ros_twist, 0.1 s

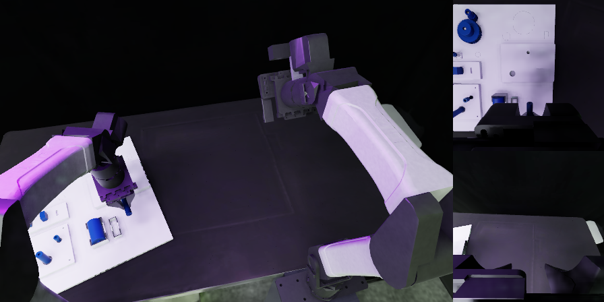R 336 -249 222, 74 1 -67, 0 -100 -1, 73. L 273 153 76, 25 5 -97, 22 -98 0, 11. Camera -131 8 719, 61 -16 -78, -25 -97 0

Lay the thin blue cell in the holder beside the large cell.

right_twist: {linear: {x: 0.000, y: 0.000, z: 0.000}, angular: {x: 0.00, y: 0.00, z: 0.00}}
right_gripper: {position: 0.073}
left_twist: {linear: {x: -0.007, y: 0.053, z: -0.036}, angular: {x: -0.01, y: 0.01, z: 0.05}}
left_gripper: {position: 0.000}
